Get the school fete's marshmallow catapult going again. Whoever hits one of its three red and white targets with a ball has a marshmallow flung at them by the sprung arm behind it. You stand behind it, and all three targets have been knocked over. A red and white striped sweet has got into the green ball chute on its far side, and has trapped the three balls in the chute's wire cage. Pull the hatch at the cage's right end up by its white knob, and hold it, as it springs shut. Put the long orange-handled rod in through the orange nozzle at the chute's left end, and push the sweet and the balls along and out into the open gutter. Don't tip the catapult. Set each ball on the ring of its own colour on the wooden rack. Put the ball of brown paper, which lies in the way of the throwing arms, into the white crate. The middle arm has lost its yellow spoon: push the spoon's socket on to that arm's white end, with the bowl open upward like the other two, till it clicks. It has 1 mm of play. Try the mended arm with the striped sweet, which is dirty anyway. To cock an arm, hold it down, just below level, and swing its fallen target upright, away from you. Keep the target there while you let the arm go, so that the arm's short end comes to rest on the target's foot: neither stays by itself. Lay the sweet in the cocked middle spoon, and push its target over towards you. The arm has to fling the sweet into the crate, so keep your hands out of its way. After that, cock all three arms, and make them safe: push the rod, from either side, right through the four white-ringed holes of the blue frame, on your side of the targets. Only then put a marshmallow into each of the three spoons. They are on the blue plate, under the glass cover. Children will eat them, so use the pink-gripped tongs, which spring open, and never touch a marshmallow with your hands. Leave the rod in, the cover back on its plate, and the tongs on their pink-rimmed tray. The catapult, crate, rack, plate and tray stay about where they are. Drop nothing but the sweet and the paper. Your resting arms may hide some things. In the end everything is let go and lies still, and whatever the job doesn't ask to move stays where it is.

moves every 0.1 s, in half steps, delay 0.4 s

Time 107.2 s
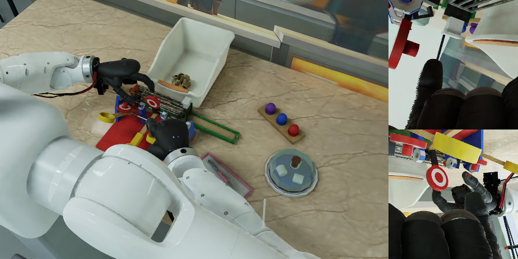C555 R474703377435571529476517404052e540643271 L463717427558548435581473552051e355668396

L490502480
L491494500
L491484518
L495488516
L497494508
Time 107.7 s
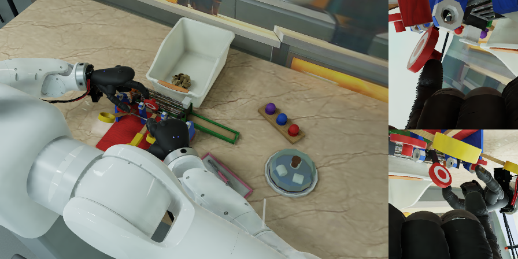C555 R474703377435571529476517404052e540643271 L459717420558548434581473552051e349666395

hold
hold
hold
hold
hold
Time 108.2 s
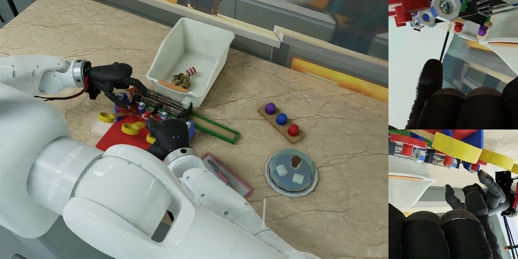C555 R474703377435571529476517404052e540643271 L458715422558548434581473552051e348665395

R506514508497508504500 L508498494512506505500
R511528517492518506500 L514496488523512511500
R512534519491522509500 L520488486530514512491
R509536518489520510500 L517488485530514512491
R503524510494510505500 L517488485529514510491
R497506504 L519490484530516512494
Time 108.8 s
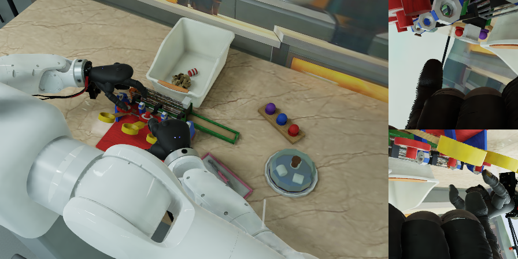C555 R476705378436570531472515405052e540644271 L458715421554554435584473548051e348664395

L519490484530516512492
L519488484529514510495
L519490484530514512493
L519490484529516513494
L521488483529516510492
